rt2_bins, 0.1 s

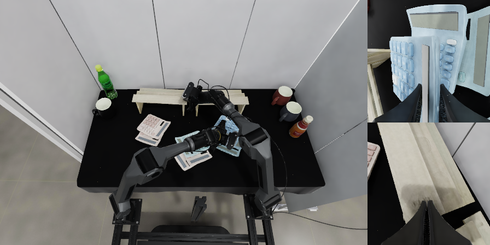R 505 16 131, 45 59 -67, 88 -43 21, 0. L 306 -159 106, 43 -46 -77, -71 35 -61, 18. Camera -128 41 985, 50 -1 -87, -3 -100 -1

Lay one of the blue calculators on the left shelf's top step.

0 129 128 128 128 128 128 255 125 136 131 129 128 130 255
